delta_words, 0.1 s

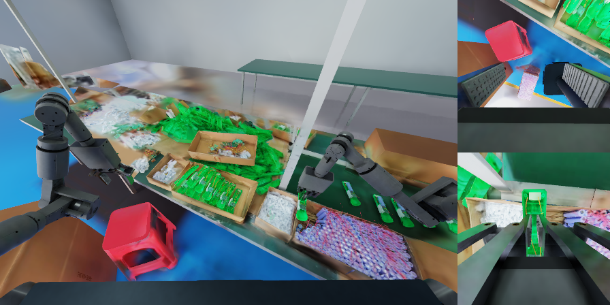R 344 632 411, 6 99 16, 92 0 -38, 8. L -420 479 373, 2 100 2, 100 -2 -2, 81. Base. Camera 774, 0 66 75, 100 1 0

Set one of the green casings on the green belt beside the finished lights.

R right 50 down 2 away 13 tipaway 0 open 12 B500500500
